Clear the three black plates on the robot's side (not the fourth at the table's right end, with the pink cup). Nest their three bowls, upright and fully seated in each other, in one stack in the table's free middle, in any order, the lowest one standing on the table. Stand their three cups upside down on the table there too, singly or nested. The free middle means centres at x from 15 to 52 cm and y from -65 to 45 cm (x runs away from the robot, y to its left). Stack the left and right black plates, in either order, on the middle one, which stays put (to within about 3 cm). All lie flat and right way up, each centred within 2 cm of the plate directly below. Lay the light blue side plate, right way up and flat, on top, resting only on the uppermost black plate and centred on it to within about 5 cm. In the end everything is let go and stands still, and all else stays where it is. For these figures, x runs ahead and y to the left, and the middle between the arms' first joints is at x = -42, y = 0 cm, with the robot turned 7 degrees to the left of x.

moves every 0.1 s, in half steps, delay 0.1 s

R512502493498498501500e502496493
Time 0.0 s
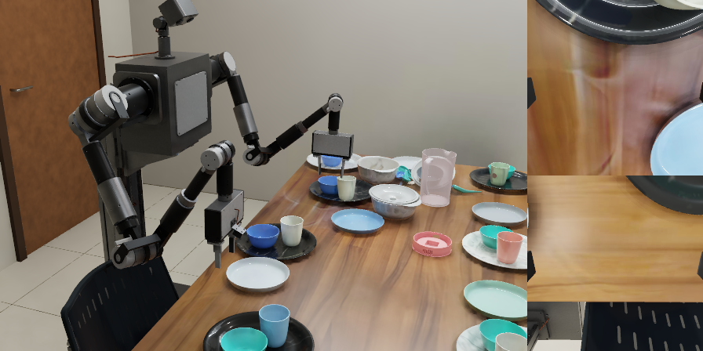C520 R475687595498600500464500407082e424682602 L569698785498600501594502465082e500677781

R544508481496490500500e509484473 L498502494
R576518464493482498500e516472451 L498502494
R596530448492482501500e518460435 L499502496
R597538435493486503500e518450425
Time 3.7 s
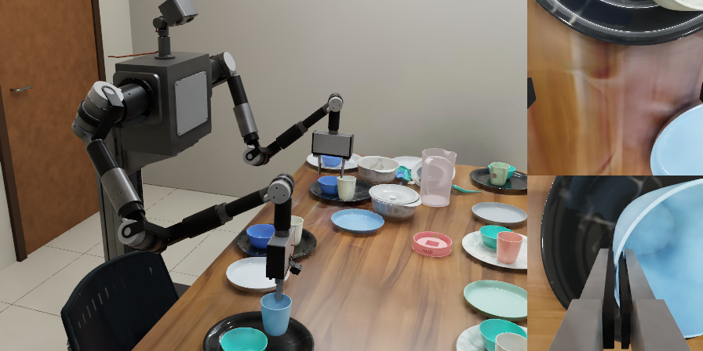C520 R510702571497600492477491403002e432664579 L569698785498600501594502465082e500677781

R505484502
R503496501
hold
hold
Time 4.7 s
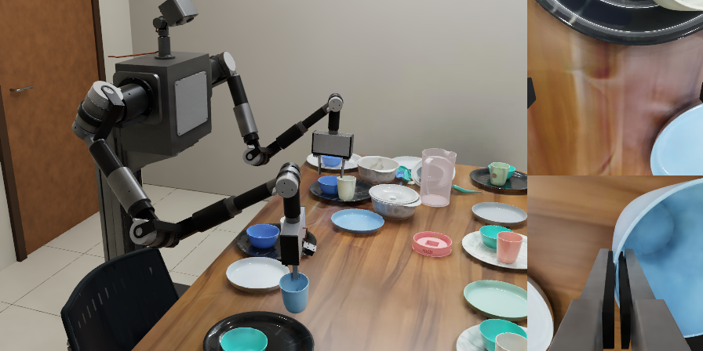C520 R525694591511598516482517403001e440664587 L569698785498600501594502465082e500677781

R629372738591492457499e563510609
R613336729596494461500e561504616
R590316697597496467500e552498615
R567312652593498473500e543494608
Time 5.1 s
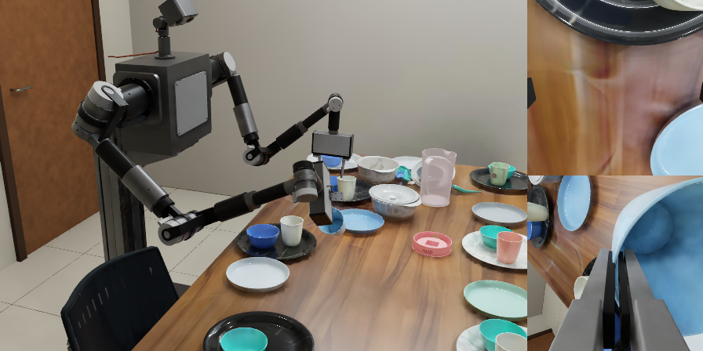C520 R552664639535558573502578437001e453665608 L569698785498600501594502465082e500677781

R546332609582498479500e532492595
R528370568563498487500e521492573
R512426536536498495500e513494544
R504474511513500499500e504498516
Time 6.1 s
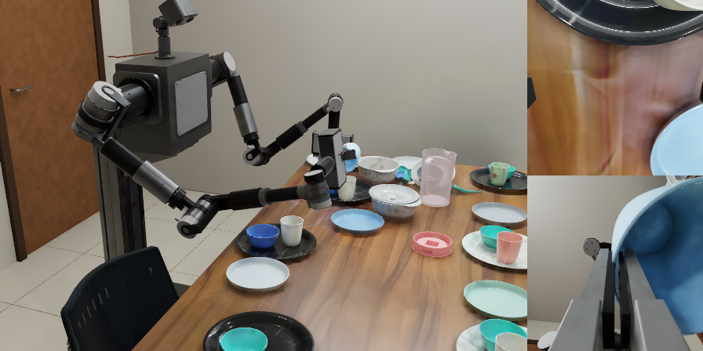C520 R561630661539504592515598489001e460664627 L569698785499600501594501465082e501677781

L562480449488510475500e509500512
L585466419480516465500e513502517
L595450389475520458500e516500520
L590432359468524455500e519500521
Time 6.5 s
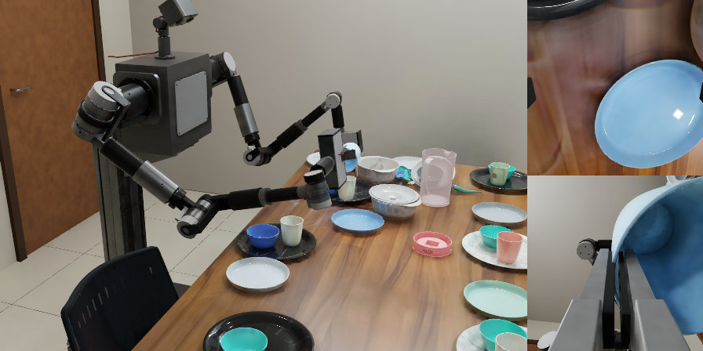C520 R561630661539504592515598489002e460664627 L585693770520597488587477457082e502677783

L571412332462528457500e520500524
L541398315455530461500e523500526
L506388309451532467500e520500524
L474386313450532474500e520500524
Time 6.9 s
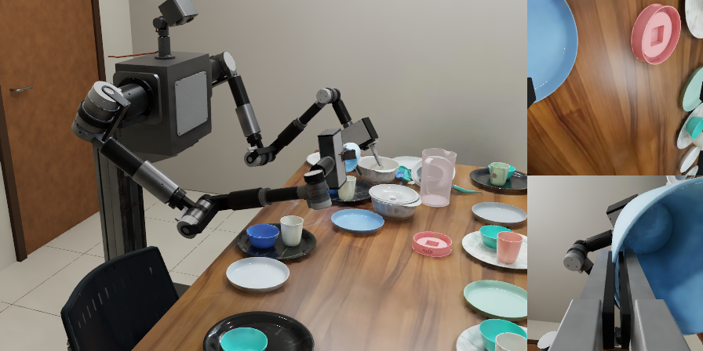C520 R561630661539504592515598489002e460664627 L598672732542577452564437456082e506678788

L443388323451532482500e518498525
L420398346454532492500e517498521
L412412377461528498500e513498518
L418428407468524501500e512498515
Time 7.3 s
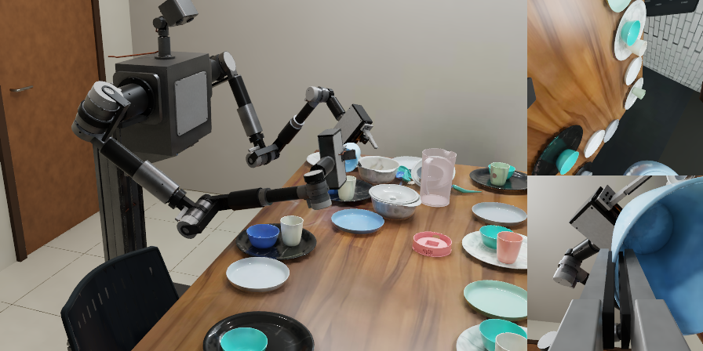C520 R561630661539504592514598489002e460664627 L585648695534548419547417471082e510677793

L435448435477518502500e509498512
L461474466488510502500e503500507
L488492490e500502504
hold
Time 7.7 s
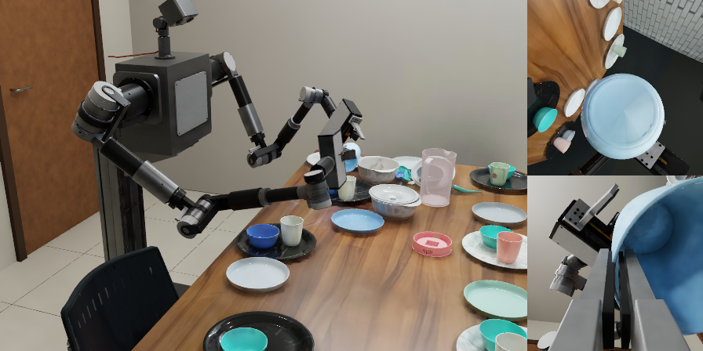C520 R561630661539504592514598489002e460664627 L573639683524536410545414478082e512677795

hold
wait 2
L495498491
L491498482
L490498478
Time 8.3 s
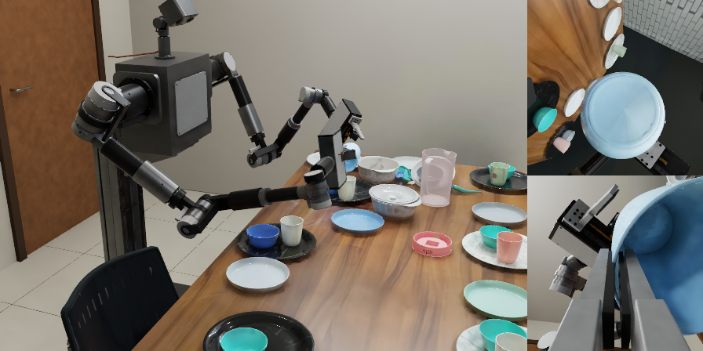C520 R561630661539504592514598489002e460664627 L573639682524535410545414478082e512677795

L490498478e512494508
L491498478e516494515
L490502478
L490502478
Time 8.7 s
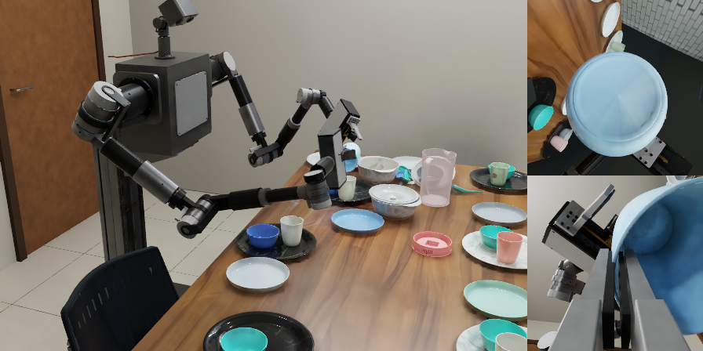C520 R561630661539504592514598489002e460664627 L570638677524535409545413478082e513676794

L491502478
L491500478e514494508
L492502479e518492514
L494502490
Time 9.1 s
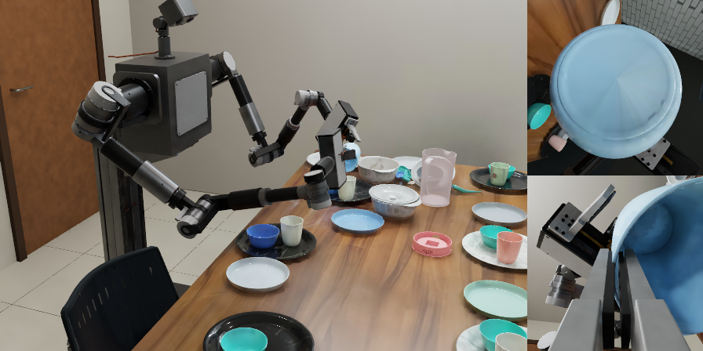C520 R561630661539504592514598489002e460664627 L568638672523535409545413479082e514675793

L498500494500500500463
L498500494498500501463
Re496502489 L499502496500500500481e509498512
Re496502489 L499500498500500500481e511496513
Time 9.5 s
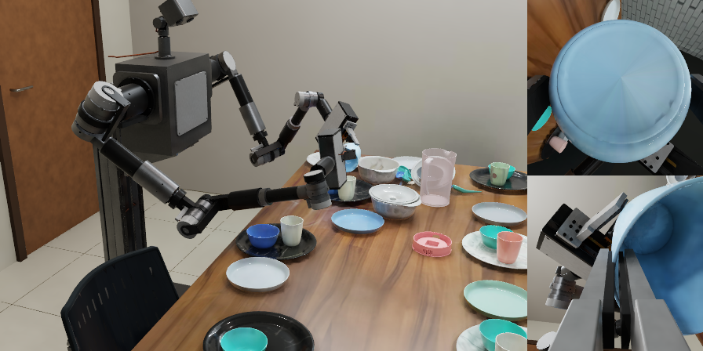C520 R561630660539504592515598489001e460664627 L568639671524535409545413478065e515674794

R500500500500500500524 L497498499500500500481
R500496500500500500525 L500498500
R496490491500500500507 L504490509
R493486481 L507486519e520490520
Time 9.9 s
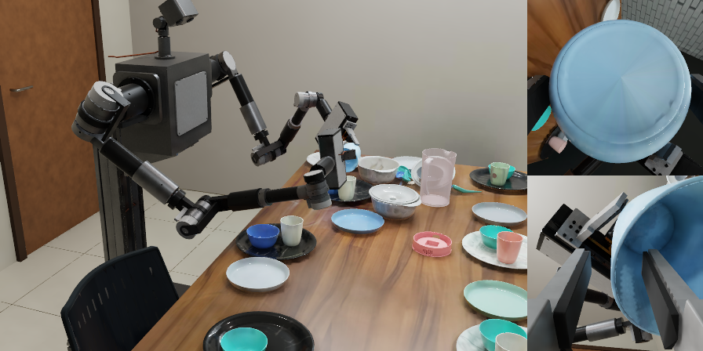C520 R561630660539504592514598489025e459664626 L568638671524535409545413478065e517673795

R495490487 L506490510e518492519
R495490487 L507490512
R493486481 L507486519
R495490487 L504490511
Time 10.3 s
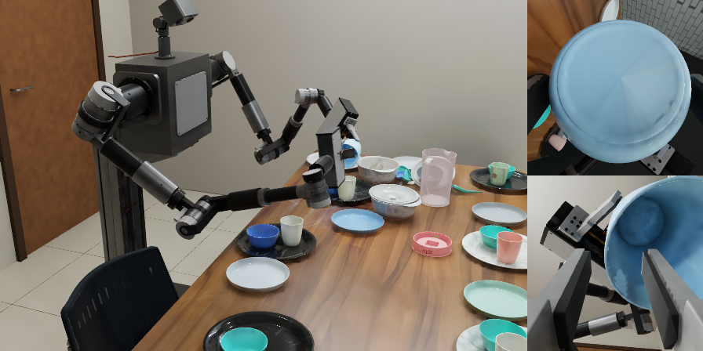C520 R560628658539504592514599490025e459664625 L569636674523535409545413478065e520672798

R495490487500500500510 L506490510
R493486481500500500510 L507484519
R497490486 L507490512
L503498503
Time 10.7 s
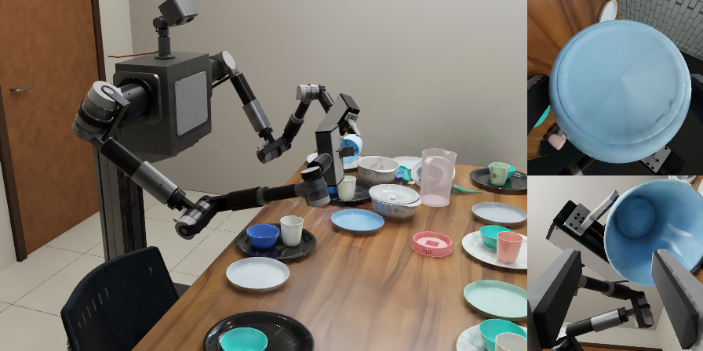C520 R558626654539504592514599490035e460663623 L570633677524535409545413478065e521671799

hold
hold
hold
hold
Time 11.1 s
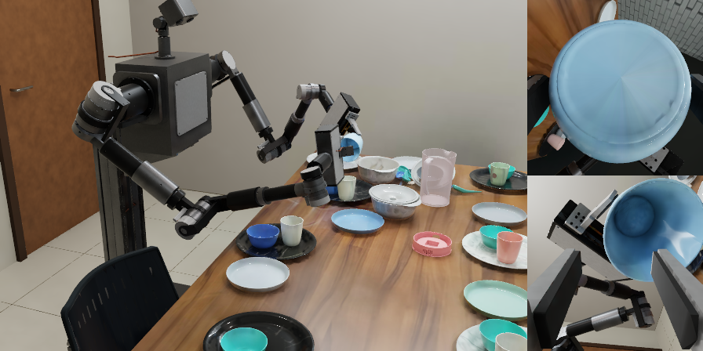C520 R558625654539504592514598490035e460663622 L570633677524535409545413479065e522671799

hold
L506512498505500496490e499500498
L524548495517498487490e498500494
L547594493531496475490e496500489
L563632497547498465490e495500482
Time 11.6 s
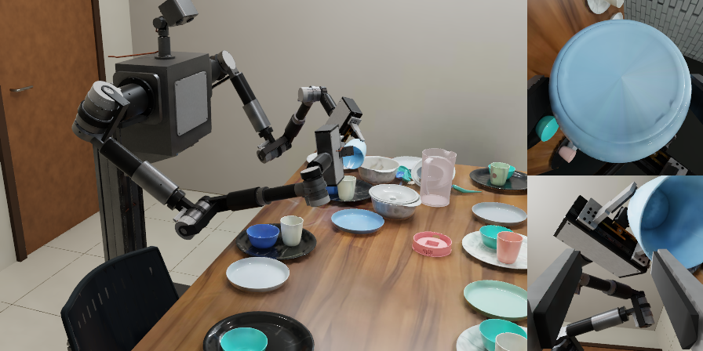C520 R558625654539504592514598490035e460663622 L575640677528541413539412471065e522670799

L569656508560502460490e496498478
L571670522571506456490e494498474
L566668539579512455490e494498472
L559656553581516459490e493498475
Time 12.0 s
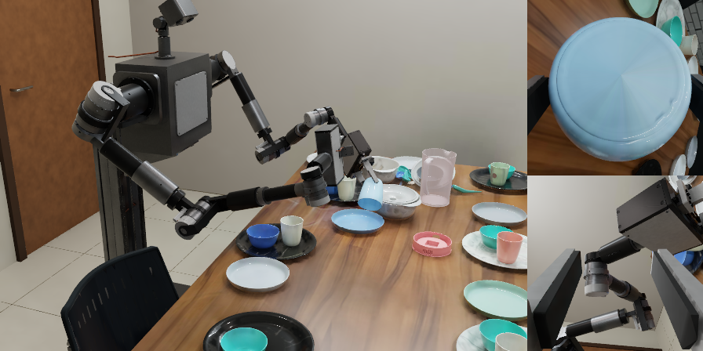C520 R558625654539504592514598490035e460663622 L591675681544566439510429430065e520670794

L553632561579520461490e493498477
L545606562574520465490e494498479
L534580556563518474490e493498481
L525554544549514481490e494498485
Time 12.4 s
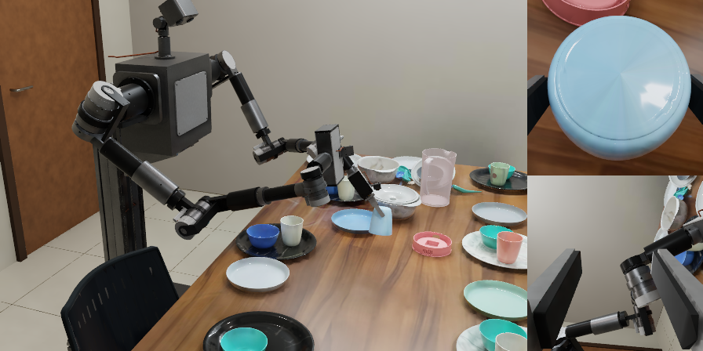C520 R558625654539504592514598490035e460663622 L602701695559577475484481403065e519670789

L512530525528508489490e497498493
L503510507509502496490e499500498
hold
hold
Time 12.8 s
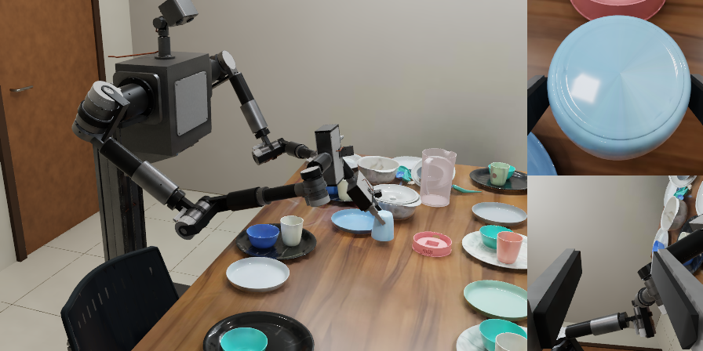C520 R558625654539504592514598490035e459663622 L604707699563576486478500402065e519669788

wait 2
R499518485496502501500e495504491
R495564442486508508500e478516465
R483622382472518517500e453528432
R461668331461524526500e428538406
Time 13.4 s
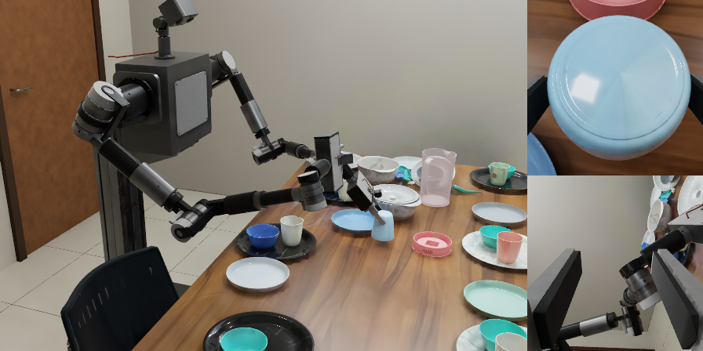C520 R557634645543513590509598482035e456665616 L604707699563576486478500402065e519669787

R430700287453528533500e403538387
R387712250447530541500e380534377
R424620351469518525500e426516430
R400610343468516527500e417508429
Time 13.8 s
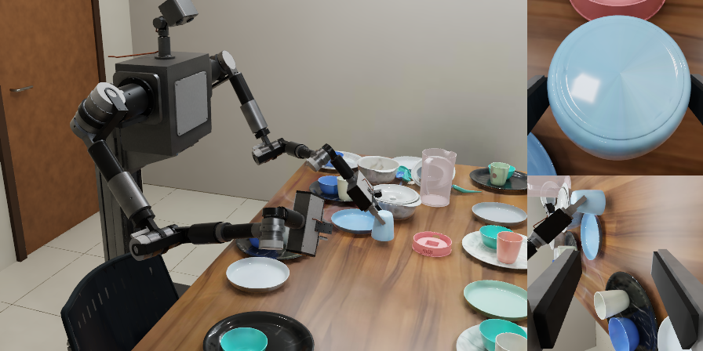C520 R541674602550552570479585452035e436671594 L604707699563576486478500402065e519669787

R329652272451522545500e374502400
R381594344468516529500e412498433
R371568359471514530500e418490441
R313580312459518544500e387480428
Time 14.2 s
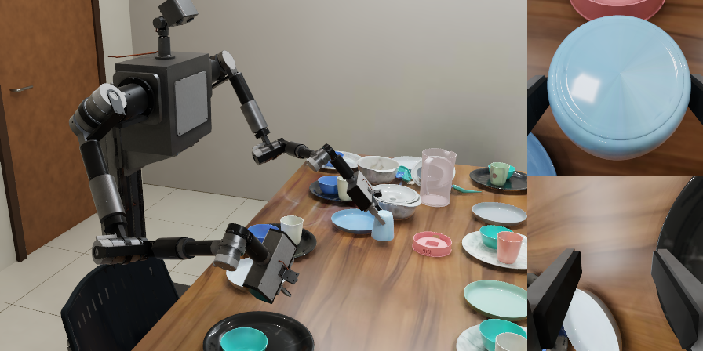C520 R515696567541578547455562436035e417672579 L604707699563576486478500402065e519669787

R305558313459518544500e386470430
R345528364470512533500e412472450
R405512420484506519500e446480471
R465504470494502507500e479492491
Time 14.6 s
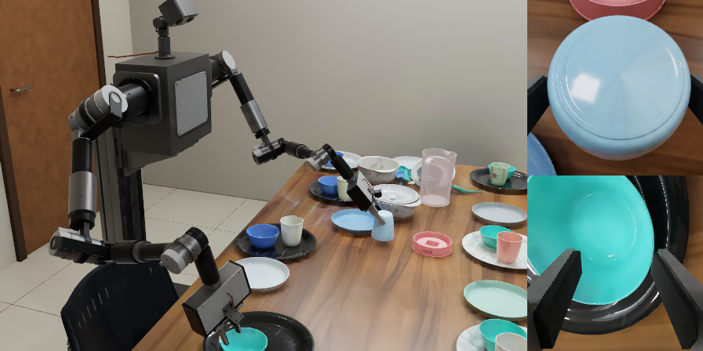C520 R480707534521595521435530430035e398667568 L604707699563576486478500402065e519669787

R494500496
hold
hold
hold
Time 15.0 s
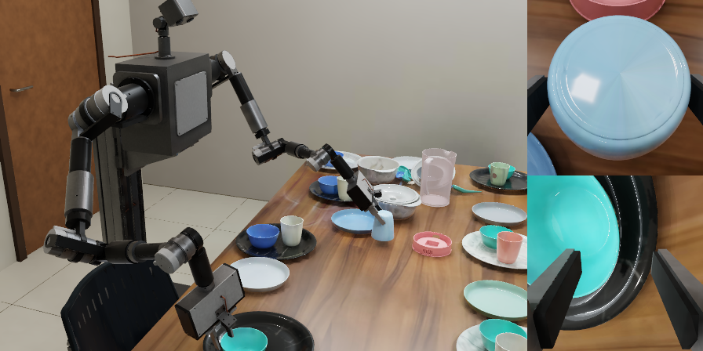C520 R477707532519596520434527430035e396666567 L604707699563576486478500402065e519669787

R501512502 L500506500
R503522503 L499512498
R504526505 L499514498
R504526505 L499512498e512494508
R504526505502500499500 L499514498e512494510
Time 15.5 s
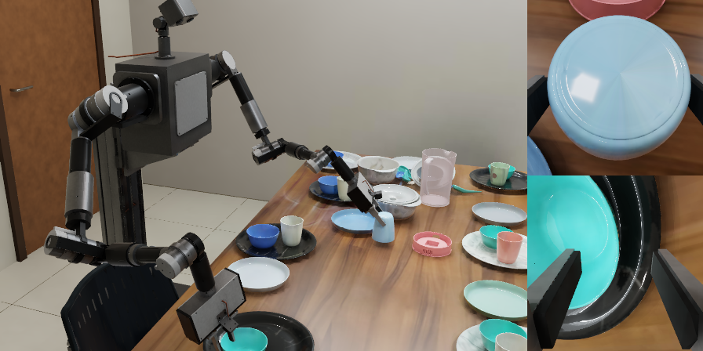C520 R478711533520596519434527430035e395667568 L604709698563576486478500402065e519669787

R505524507 L500512500
R505526507 L501514502
R505526507 L500514500
R504514505502500499465 L500508500500500500518
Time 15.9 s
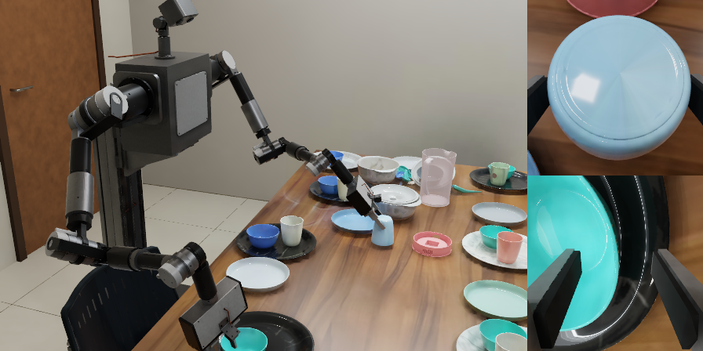C520 R479716534520596520434528430035e395669569 L604711698563576486478500402065e520669788

R501504502503500501465 L500502500500500500518e507496506
R500500500500500500491 L500500500500500500506e508496505
hold
hold
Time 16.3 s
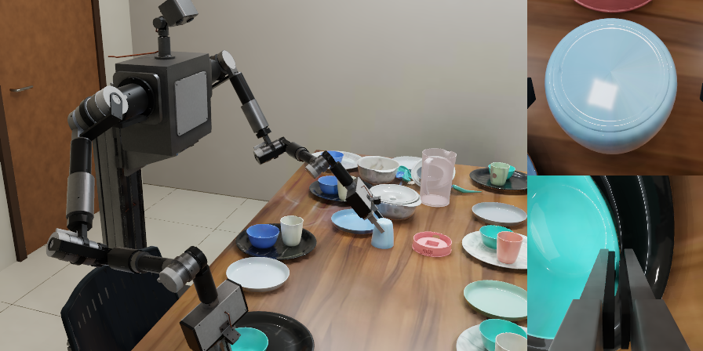C520 R479718534520596521435529430001e396669570 L604712698563577486478500402082e520669789

hold
R500488500 L500494500
R500476500 L500488500
R500472500 L500486500
R502472499 L500486500
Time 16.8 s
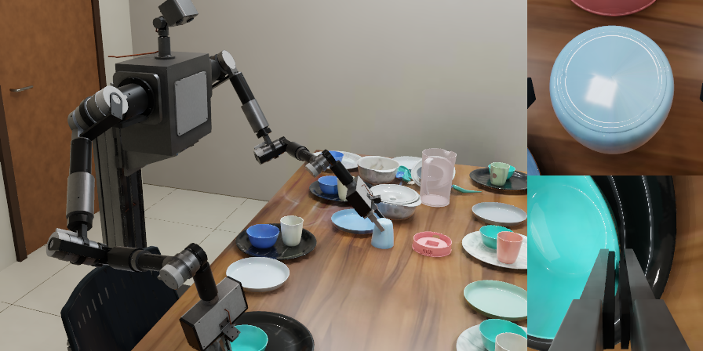C520 R479715535519596521434529430001e396669569 L604711698563576486478500402082e520668789

R501484497 L500492500
R499484498 L500492500
R500476500 L500488500
R502472499 L502486499
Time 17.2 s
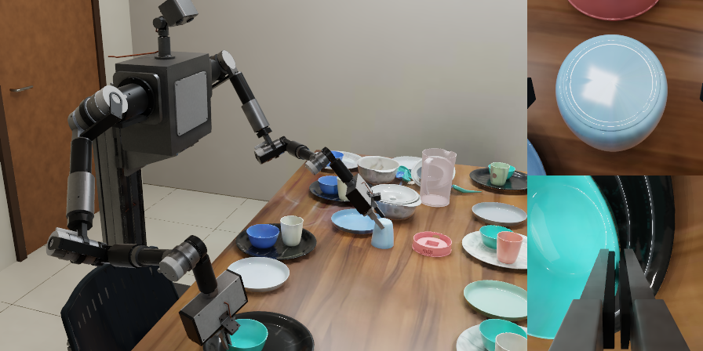C520 R479711535519596521434529430001e397668568 L603709698563576486478500402082e521668789

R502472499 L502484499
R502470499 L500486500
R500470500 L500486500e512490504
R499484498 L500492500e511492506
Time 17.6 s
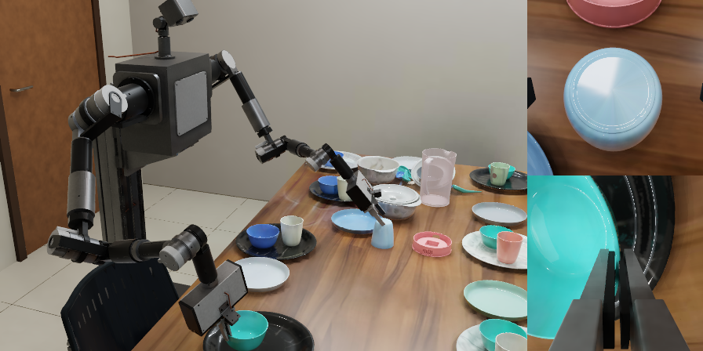C520 R479705535519596521434529430001e398666567 L604706698563577486478500402082e522667789

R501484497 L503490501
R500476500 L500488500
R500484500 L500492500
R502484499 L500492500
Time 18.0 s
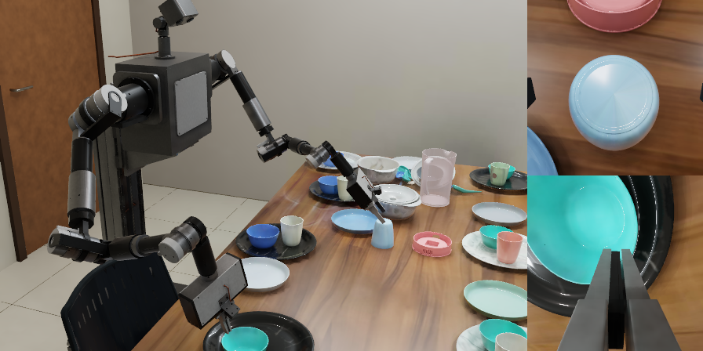C520 R479701535519596521434529430000e399665566 L604704698563576486478500402082e523666789

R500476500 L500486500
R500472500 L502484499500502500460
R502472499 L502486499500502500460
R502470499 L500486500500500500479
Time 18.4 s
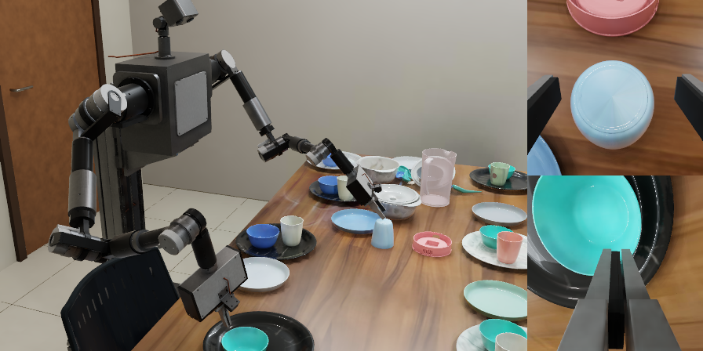C520 R479696535519596521434529430000e400664565 L604701698563576486477500403051e524665789

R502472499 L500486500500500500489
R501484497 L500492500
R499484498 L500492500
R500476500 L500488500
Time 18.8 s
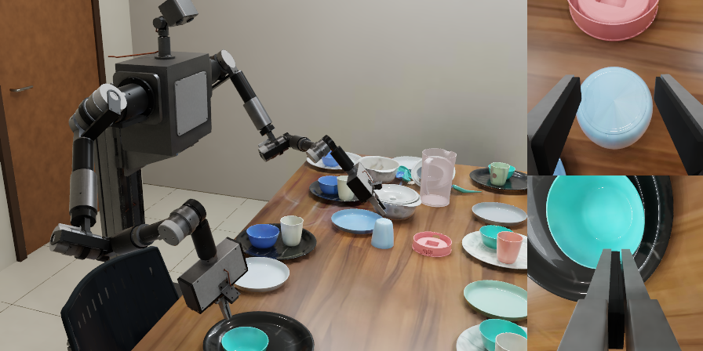C520 R479691535520596521434529430000e401662564 L604699698563576486478500403036e524665789

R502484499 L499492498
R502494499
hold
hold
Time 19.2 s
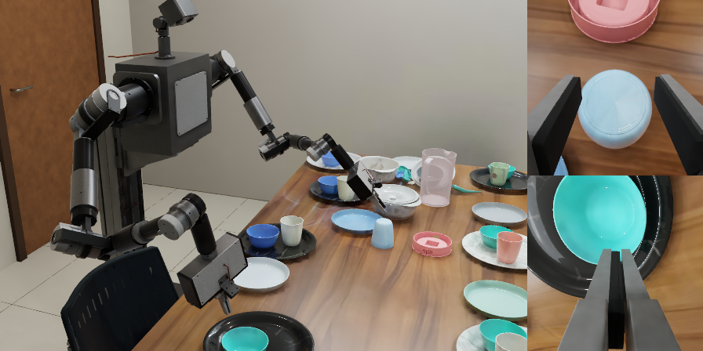C520 R479688535520596521434529430000e401662563 L604698698563576486478500403035e525664789

hold
R500542496e488512509
R495620491498500501500e467534525
R485636495e460538530
R486572503e478520515
R494518502
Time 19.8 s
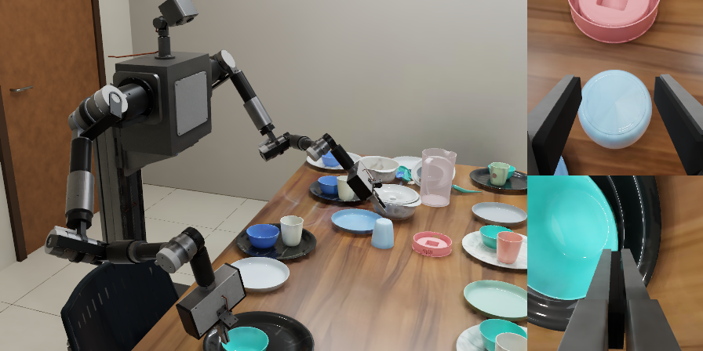C520 R478708533519596520434528431000e396666567 L604698698563576486478500403035e525664789

hold
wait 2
R500498500498500501535
R500500500498500501535
R501500502500500500514
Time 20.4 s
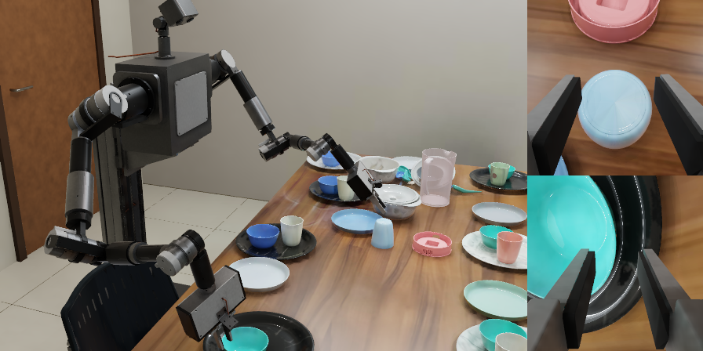C520 R478708533519596520434527430028e396667567 L604698698563576486478500403035e525664789

hold
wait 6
R503510501
R508520503
R507524506
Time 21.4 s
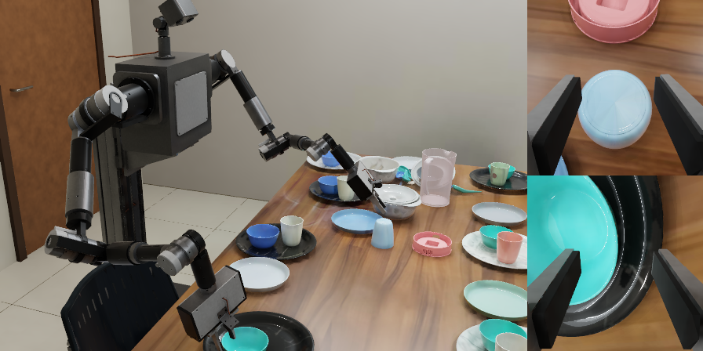C520 R479709533520596519434527430035e396667567 L604698698563576486478500403035e525664789

R507524508
R505524507
R505524507
R504524505
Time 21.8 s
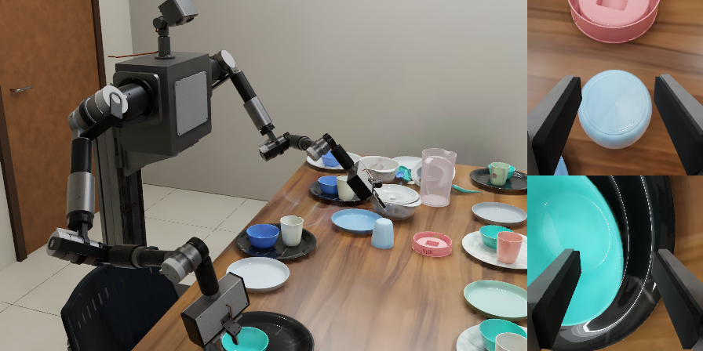C520 R480714534520596519434527430035e396668569 L604698698563576486478500403035e525664789

R504524505501498502500
R501514504501498502465
R501504502500500500465
R500500500500500500492
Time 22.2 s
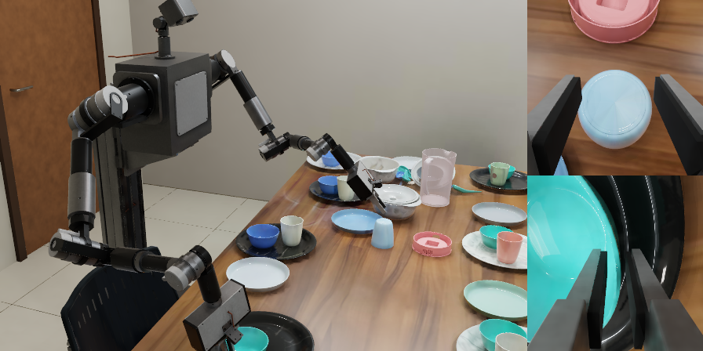C520 R480718535518596520434527430005e397669570 L604698698563576486478500403035e525664789

hold
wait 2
R500488500
R500476500
R500472500
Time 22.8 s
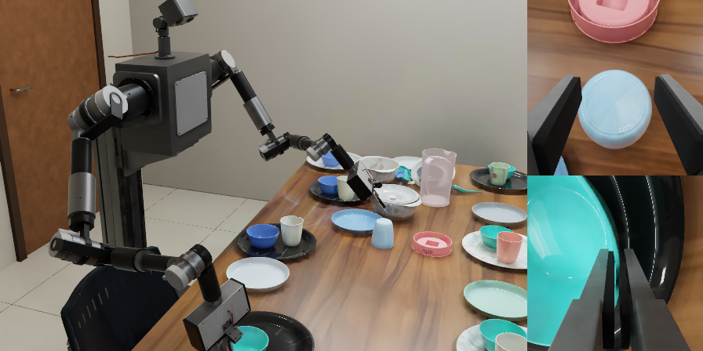C520 R480717535518596520434527430002e397669570 L604698698563576486478500403035e525664789

R502472499
R501484497
R500484500
R500476500
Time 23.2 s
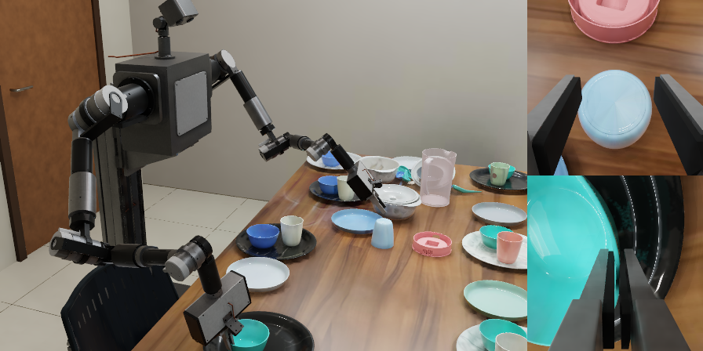C520 R480713536518596520434527429002e398668569 L604698698563576486478500403035e525664789

R501472497
R501472497
R500472500
R500472500
